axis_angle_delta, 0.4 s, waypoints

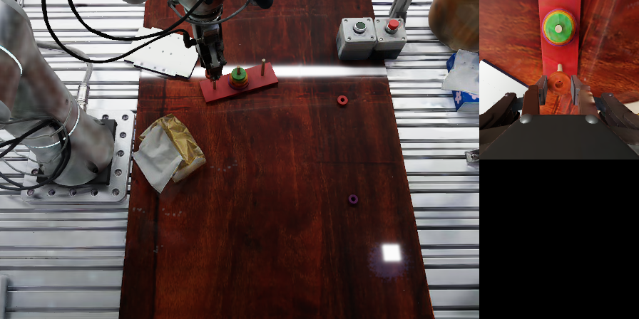R 293 171 84, 1 0 -100, 31 -95 0, 30. Camera 360 -353 847, -1 38 -93, 100 0 0

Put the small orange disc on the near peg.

position: 0.2 0.1 -0.1; rotation: -0.17 -0.02 -0.99 0.1; gripper: 0.0
